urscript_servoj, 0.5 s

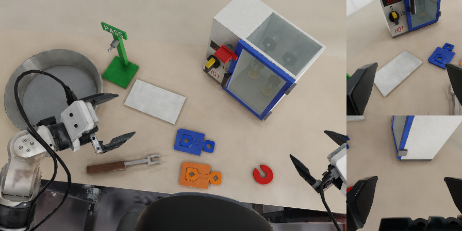R joints 9 -49 -26 -24 24 25 52, 270 -212 105, 66 54 -51, 72 -66 23, 81. L joints 6 49 30 -33 -31 31 -58, 251 171 136, 62 -71 -35, -78 -59 -18, 77. Camera 72 32 681, 34 7 -94, 19 -98 0
servoj([0.1550, -0.8627, -0.4590, -0.4163, 0.4135, 0.4341, 0.9107]) # right
rq_move(0) # right
servoj([0.1099, 0.8577, 0.5166, -0.5721, -0.5460, 0.5428, -1.0060]) # left
rq_move(10) # left

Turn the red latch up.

servoj([-0.2308, 0.8468, -0.0948, -0.7584, -0.0275, 0.5475, -0.5477]) # left
rq_move(69) # left
